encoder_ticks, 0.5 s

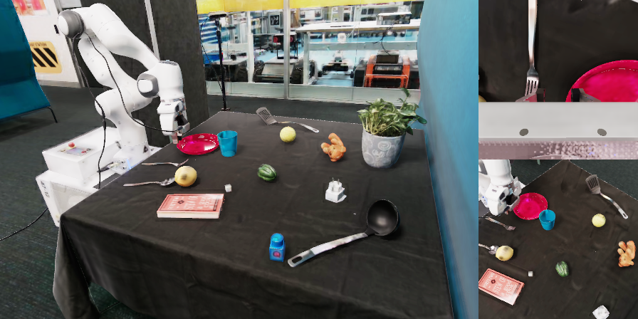R joints -9 -38 -2 -173 -14 142 26, 302 -68 81, 7 -16 -98, -35 92 -18, 33. Camera 1011 -907 527, -42 78 -46, 90 44 -7
1949,1620,2025,84,1888,3658,2341,33

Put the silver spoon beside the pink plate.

1916,1859,1761,281,1929,3665,2010,34
